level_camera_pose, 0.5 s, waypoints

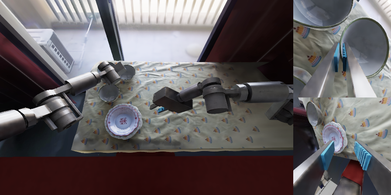R 52 580 243, -50 86 8, 85 51 -14, 40. L -187 698 529, 0 88 48, 82 -28 50, 6. Base. Head 0 62. Camera 767, 1 89 47, 100 -1 0
R513645311450586508585551486040 L453675382500588548582472550006 B500500500 E500500

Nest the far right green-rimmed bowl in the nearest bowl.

L453673382500588547582473550000
